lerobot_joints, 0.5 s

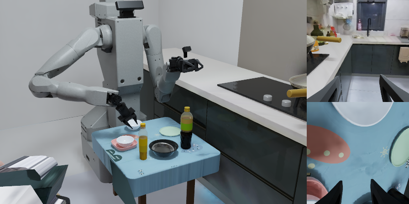R joints -22 -58 57 121 47 30 50, 366 -90 88, 4 51 -86, 5 86 51, 37. L joints 7 7 -11 -128 9 37 -20, 606 178 462, 99 7 12, 7 -100 0, 55. Camera 1974 -814 875, -83 44 -34, 47 88 0
{"right_j1.pos": -22.2, "right_j2.pos": -57.9, "right_j3.pos": 57.5, "right_j4.pos": 121.2, "right_j5.pos": 47.2, "right_j6.pos": 29.8, "right_j7.pos": 49.7, "right_grip.pos": 41, "left_j1.pos": 7.3, "left_j2.pos": 7.2, "left_j3.pos": -11.0, "left_j4.pos": -127.5, "left_j5.pos": 8.7, "left_j6.pos": 36.6, "left_j7.pos": -20.3, "left_grip.pos": 61}

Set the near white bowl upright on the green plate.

{"right_j1.pos": -18.8, "right_j2.pos": -60.5, "right_j3.pos": 61.7, "right_j4.pos": 122.4, "right_j5.pos": 63.0, "right_j6.pos": 48.4, "right_j7.pos": 36.7, "right_grip.pos": 50, "left_j1.pos": 7.3, "left_j2.pos": 7.2, "left_j3.pos": -11.0, "left_j4.pos": -127.5, "left_j5.pos": 8.7, "left_j6.pos": 36.6, "left_j7.pos": -20.3, "left_grip.pos": 62}
